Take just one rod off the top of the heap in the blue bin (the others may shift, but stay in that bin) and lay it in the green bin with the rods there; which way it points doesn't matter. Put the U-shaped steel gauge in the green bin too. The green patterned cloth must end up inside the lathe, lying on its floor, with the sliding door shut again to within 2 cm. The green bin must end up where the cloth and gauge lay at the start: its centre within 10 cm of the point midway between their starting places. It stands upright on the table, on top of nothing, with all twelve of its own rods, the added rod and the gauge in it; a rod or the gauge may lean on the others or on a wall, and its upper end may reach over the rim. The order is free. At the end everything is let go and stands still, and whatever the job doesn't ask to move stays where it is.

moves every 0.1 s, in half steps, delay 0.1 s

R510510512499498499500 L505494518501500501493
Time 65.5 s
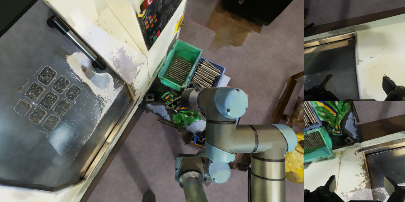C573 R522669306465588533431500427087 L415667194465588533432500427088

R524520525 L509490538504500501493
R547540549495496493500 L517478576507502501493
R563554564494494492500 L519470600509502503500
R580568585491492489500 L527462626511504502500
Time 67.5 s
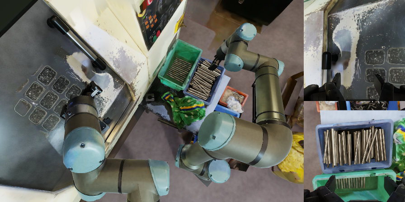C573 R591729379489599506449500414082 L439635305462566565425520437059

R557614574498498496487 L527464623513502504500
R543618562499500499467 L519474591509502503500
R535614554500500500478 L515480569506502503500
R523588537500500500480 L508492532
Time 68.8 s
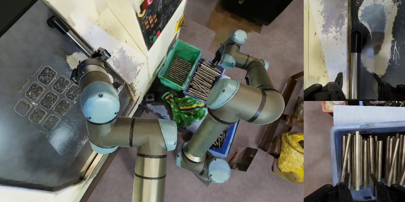C573 R604764396491600505451500413038 L444631331462559571423522440055

R511568494500500500484 L477542552
R508558497 L478538545
R501544499 L480532536
R500536500 L483528533
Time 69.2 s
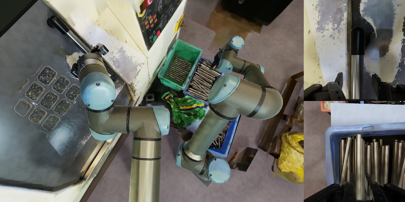C573 R606775395492600505451500413021 L439638340462559571423522440055

R499528499 L487524529
R496526499 L487524526
R497516497 L491516516501500499477
R497508497 L496508507501500499477
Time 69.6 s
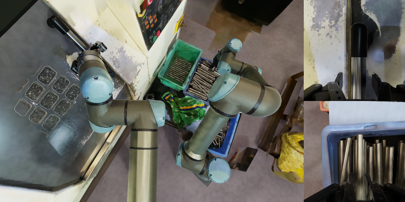C573 R606780396492600505451500413021 L437642345462559571423522440055

R499502499500500500479 L500500503500500500477
R499502499500500500479 L500502500499500499493
R499502499500500500479
R499502499500500500488
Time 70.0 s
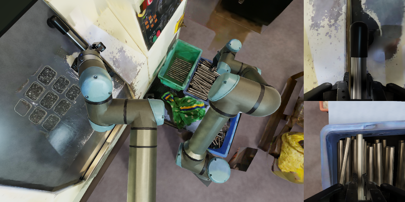C573 R606781395492600505451500413011 L437642345462560571424522440032

R499500499500500500488
R499500499500500500488
R499488499 L497500494
R499478499 L493500490
R500446500 L489500482
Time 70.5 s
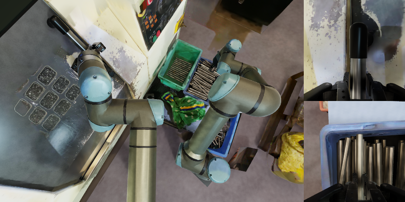C573 R606780395492600505451500413011 L436643345462560570424523439032

R500422503 L486496476
R489388509500504500490 L477496463
R478372512499510499490 L473496453
R435400532497530497490 L464498436
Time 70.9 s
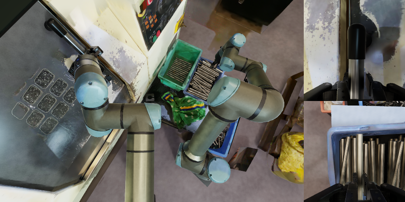C573 R604766395491600504450499413011 L434643340462560571424523440032

R400442546496550496490 L458498428
R369484559494562495490 L449498414
R369494556494564495490 L444498407
R368500557494564495490 L439498398
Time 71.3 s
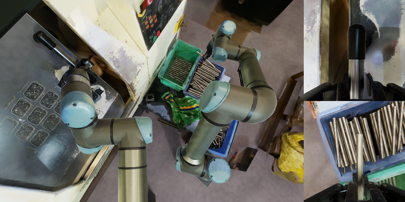C573 R586755404495600503426499432011 L426643327462560571423523440032

R368500557496566496490 L437498395
R376526554496560496490 L436498392
R384550548496554496490 L436498392
R428596531496534496490 L438498393
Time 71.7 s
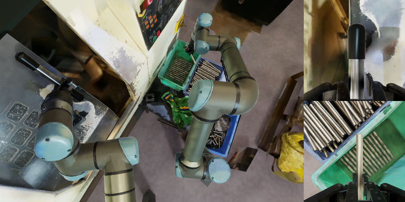C573 R565756413498600502407499463011 L417644311462560571423523440032

R464622516499518499490 L438498393
R494644503 L438498393
R497644500 L438498393
R500628500 L441498396
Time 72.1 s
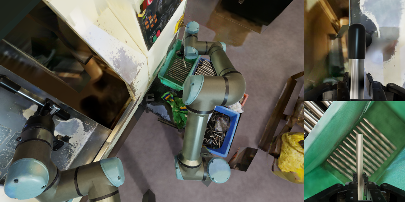C573 R556780417500600500403500478011 L404644289462560571424523440032

R500610500 L442498400
R500576500 L447498410
R500556500 L453498418
R500536500 L462498432
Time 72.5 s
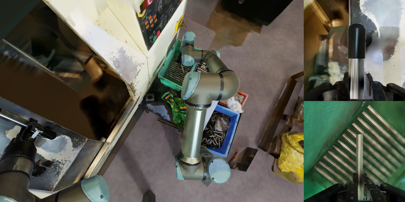C573 R556797417500600500403500478011 L395644274462560571424523440032

R500532500 L468498443
R500518500 L476498458
R500508500 L482498467
L489498479
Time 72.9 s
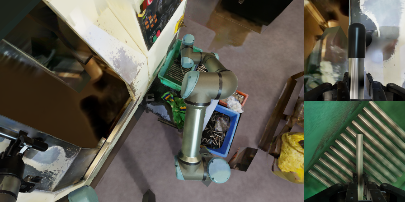C573 R556803416500600500403500478011 L389644263462560571424523440032

L495500490
hold
hold
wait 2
R500500500500498500520
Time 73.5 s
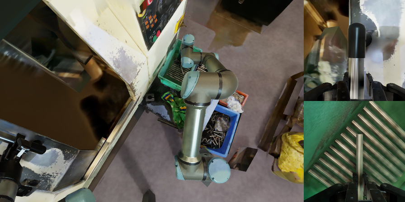C573 R556803416500600500403500478011 L388644261462560571424523440032

R500500500500498500520
R498482496500500500520
R495464493500500500513
R491422483
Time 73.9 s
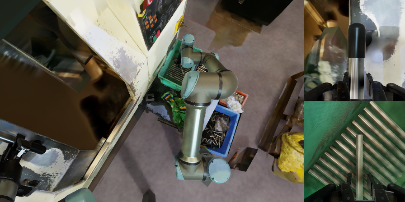C573 R556802416500600500403500477031 L388644261462560571424523440032

R486396479
R483368471
R483360468
R479354461500498500500
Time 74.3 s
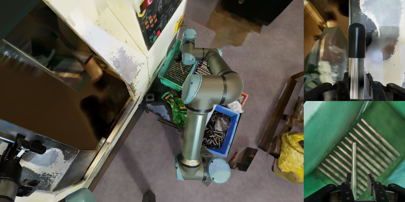C573 R554787413500600500403500477031 L388644261462560571424523440032

R474358457501494501500
R459386435505472507508
R447414416507454510508
R440456403510438512516
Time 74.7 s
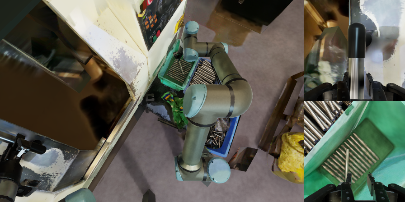C573 R548760402497600501405498468035 L388644261462560571424523440032

R440478409512436514508
R443498412510434515515
R443498414510434515508
R444500413512434514515
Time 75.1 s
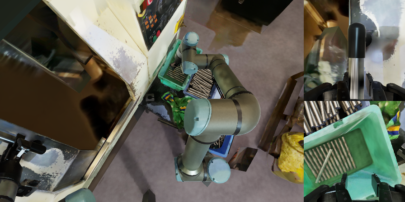C573 R539757387489599504423494437047 L388644261462560571424523440032

R444500413512432514508
R443500412512434514515
R441500413510434515508
R439508410510434515520
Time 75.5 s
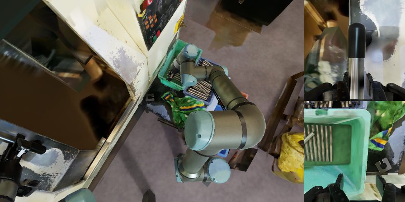C573 R528757369476597504461494408065 L388644261462560571424523440032

R437516409510432515513
R432554421510444512512
R430584435507456510500
R439612463504476504500
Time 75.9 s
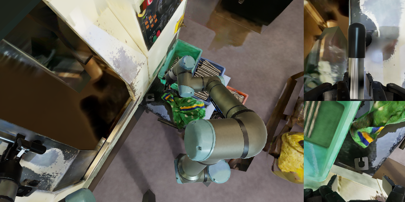C573 R516763354467595499499498400082 L388644261462560571424523440032

R451612482501490501500
R467590497
R476566497
R489532498
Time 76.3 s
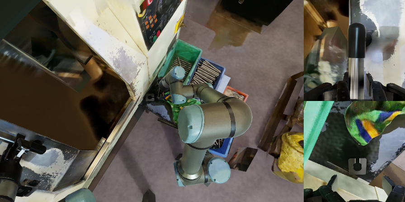C573 R507781350466594498506500400082 L388644261462560571424523440032

R496514499
hold
hold
R494518500
R487534499
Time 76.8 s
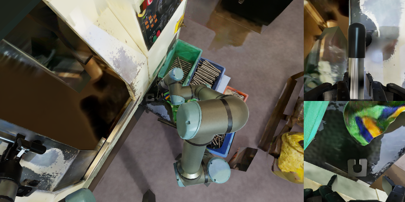C573 R506785350466594498506500400082 L388644261462560571424523440032

R476564500
R470576500
R467582500
R470572500
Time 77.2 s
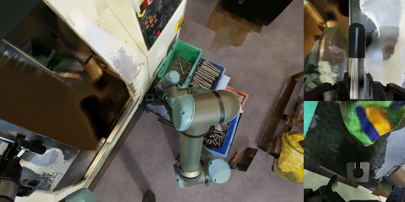C573 R503794350466594498506500400082 L388644261462560571424523440032

R479554499
R486540501
R490528502
R490524502
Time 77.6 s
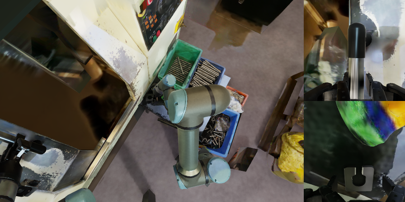C573 R499805350466594498506500400082 L388644261462560571424523440032

R494514500
R497506500
R499502501500498500460
R499500501500498500460
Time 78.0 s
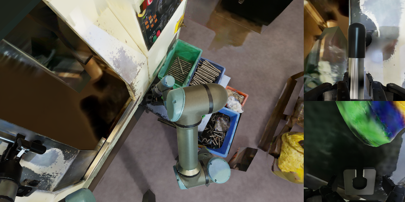C573 R498808350466594498506500400082 L388644261462560571424523440032

R500500500500498500460
R500500500500500500460
R500500500500500500460
R500500500500500500460
